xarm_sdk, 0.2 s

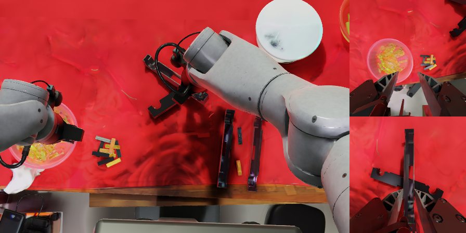R 368 -10 51, 3 15 -99, 81 -58 -6, 21. L 224 275 128, 0 0 -100, -19 -98 0, 44. Camera 98 14 1086, 19 1 -98, 4 -100 0
right.set_servo_cartesian([368.4, -10.1, 51.4, -176.3, -7.7, 53.7])
right.set_gripper_position(215)
left.set_servo_cartesian([223.5, 275.2, 128.4, -179.9, 0.1, -10.7])
left.set_gripper_position(454)

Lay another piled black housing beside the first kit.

right.set_servo_cartesian([371.3, -10.8, 71.5, -176.1, -8.1, 53.4])
right.set_gripper_position(0)
left.set_servo_cartesian([223.7, 275.2, 128.5, -179.9, 0.1, -10.7])
left.set_gripper_position(453)
